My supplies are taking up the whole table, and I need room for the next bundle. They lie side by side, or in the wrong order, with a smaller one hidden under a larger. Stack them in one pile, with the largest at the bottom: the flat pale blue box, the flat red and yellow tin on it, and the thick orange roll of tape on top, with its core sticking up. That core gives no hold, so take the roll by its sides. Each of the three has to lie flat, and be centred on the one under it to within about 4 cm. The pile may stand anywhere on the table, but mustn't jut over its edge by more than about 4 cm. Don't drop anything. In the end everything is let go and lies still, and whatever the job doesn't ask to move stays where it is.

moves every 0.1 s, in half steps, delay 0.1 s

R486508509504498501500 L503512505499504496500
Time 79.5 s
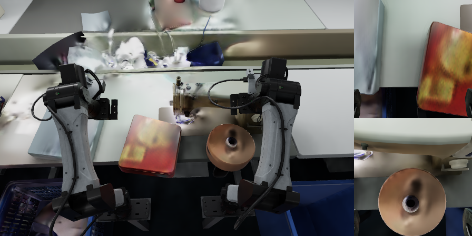C556 R562642358500587549600498503098 L433645352498589545600500505098

R471518518507496504500 L504526511500508492500
R450532522513494507500 L506540518501512486500
R434534521516494510500 L507546524504516482500
R438528511514496509500 L510540521504516482500
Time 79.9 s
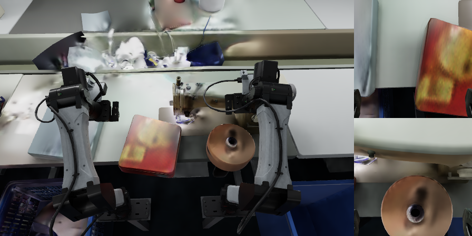C556 R555647363495584554600500509098 L434652353504590543600495502098

R437530507514496513500 L514538519506518481500
R435536507514498513500 L514540521509518479500
R428540503515496516500 L514544519509520479500
R427542497513496517500 L515542517511520478500
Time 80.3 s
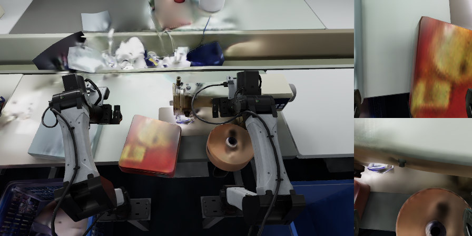C556 R544654366487579560599505515098 L435660355515589543599486495098

R428542491512496519500 L515540516513520478500
R429542489512496519500 L515540514513520478500
R430542483512496521500 L516538512515518477500
R431544477509496522500 L516536510515518477500
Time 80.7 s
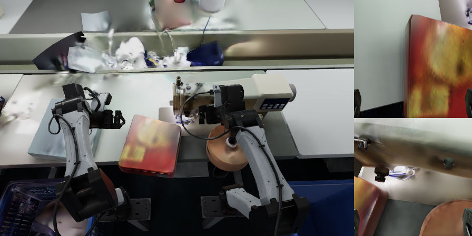C556 R531661365476572566597512522098 L436669357527585545596476488098

R432544473508494522500 L517534508515518477500
R435546468508494522500 L517530508517518477500
R438546464507494524500 L515530505519516478500
R441546461505494524500 L516530503521516478500
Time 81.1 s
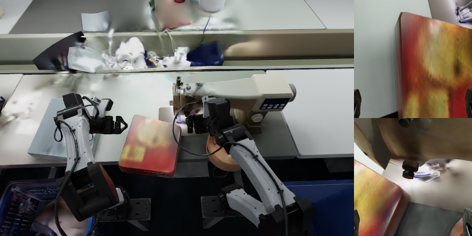C556 R519670361464564568593521530098 L438676357538580547592467481098

R444546457503494525500 L518526502521514478500
R447548452503492525500 L518524500523514478500
R451546451503492525500 L517520498523512478500
R469530465500496518500 L512508501520510484500
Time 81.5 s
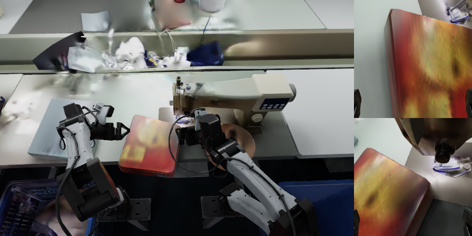C556 R508679353450556566587532538098 L441684355549571550587459474098

R476526468499498516500 L512502501519510486500
R476522470501498516500 L510502502519508486500
R476524468501496516500 L508506500519506486500
R482522471499498514500 L508502502517506487500
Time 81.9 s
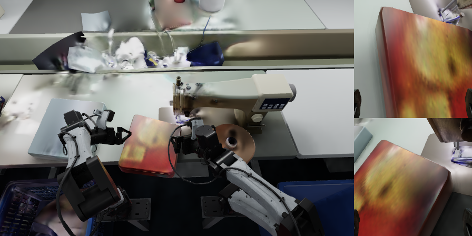C556 R504683348444552565583538541098 L442686354554566553584456470098

R487516477499498512500 L508498502517506489500
R491508486500500510500 L503494505514504493500
R494506489500500508500 L501494504514504493500
R492506488500500508500 L501494504513502495500
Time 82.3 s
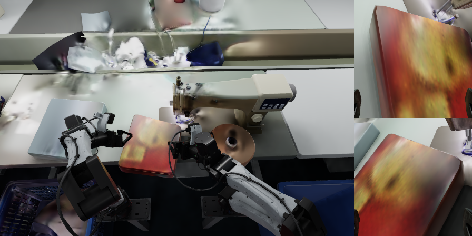C556 R502685346441550564581541542098 L443687354557563554582454467098

R493508486500498508500 L501496504513502495500
R493508486500498508500 L502496502511502494500
R491506484500498508500 L502494502512502492500
R491504484500498508500 L502494502513502495500
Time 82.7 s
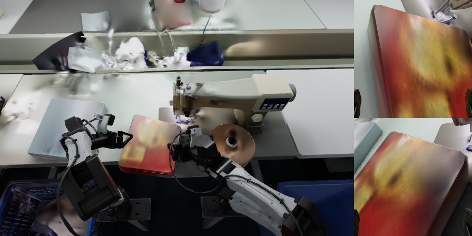C556 R501687344439548563579544543098 L443688353558561555581453466098

R494502490501500506500 L501492504511502494500
R497500495 L499490506511502496500
L497488505511502498500
L497488505509502498500
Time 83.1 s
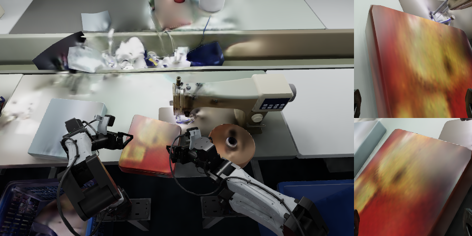C556 R500687343438547562578545544098 L444688353559559555581453465098

L497490505509502498500
L499490506507502497500
L499492506
L499494504
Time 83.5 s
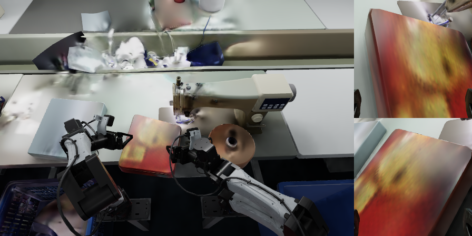C556 R500687342438547563578545544098 L444687353560557556580452463098

L497496503
L497496503
L497498503
L497498503
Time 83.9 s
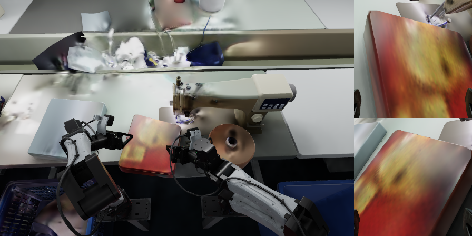C556 R500687342438547563578546543098 L444687353560556557580452463098

L497498503
L498496502
L498496502
L498496502
L498496502
L498496502
hold
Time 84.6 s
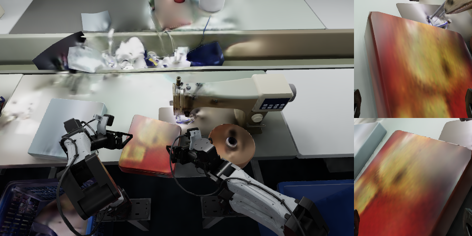C556 R500687342438546563578546543098 L443687354560556557580453462098

hold
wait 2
R498518500 L502520498
R496534499 L505538497
R495566495 L508568493
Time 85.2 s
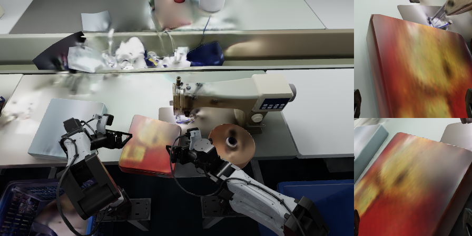C556 R499688343436542564576546546098 L442688356558556559581457461098

R497582495495500495500 L518592481493498494500
R501574494491502492500 L519580479490498492500
R497560495493502494500 L527566477488498491500
R486544499 L531558480489498494500
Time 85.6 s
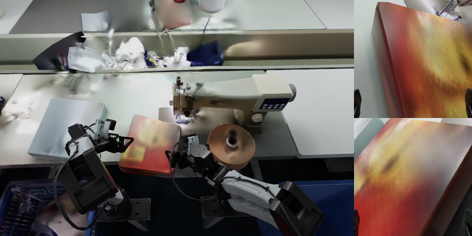C556 R498698342436545563576546545098 L442697355558555560582458461098

R490538500 L531548478489498494500
R490532500493504492500 L540538478488500491500
R483514504497504495500 L543526481489500494500
R478504509 L545522479489500494500
